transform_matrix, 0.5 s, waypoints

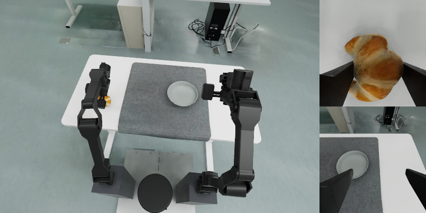R 347 -252 290, 77 -1 -64, -1 -100 0, 85. L 414 356 34, 6 33 -94, 99 6 8, 64. Camera -103 -13 857, 51 2 -86, 8 -100 2
right matrix: 0.640 -0.010 0.768 0.347 -0.005 -1.000 -0.008 -0.252 0.768 0.001 -0.640 0.290; gripper: 0.085
left matrix: -0.081 0.995 0.061 0.414 0.942 0.056 0.332 0.356 0.326 0.084 -0.941 0.034; gripper: 0.064

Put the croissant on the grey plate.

right matrix: 0.639 -0.010 0.769 0.347 -0.005 -1.000 -0.008 -0.252 0.769 0.001 -0.639 0.290
left matrix: -0.082 0.995 0.063 0.415 0.942 0.056 0.332 0.356 0.327 0.087 -0.941 0.070; gripper: 0.063
